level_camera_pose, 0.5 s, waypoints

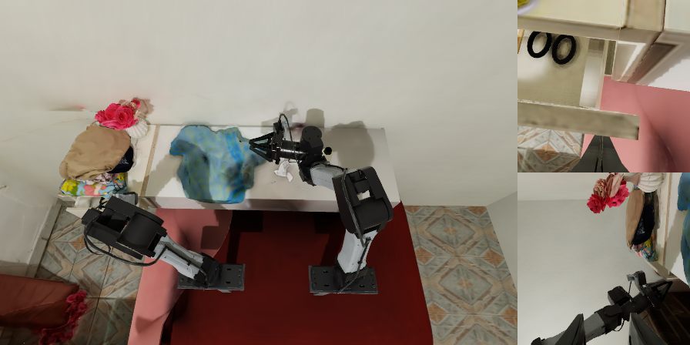R -22 741 479, -98 0 18, 0 100 -2, 29. L -453 973 325, -7 82 57, 99 1 12, 0. Camera 1062, -1 89 46, 100 1 0
R494685370402500518500600498029 L387743331493582557599501512000

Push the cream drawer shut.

R494685370402501518501600499030 L385744345492582557599500514000
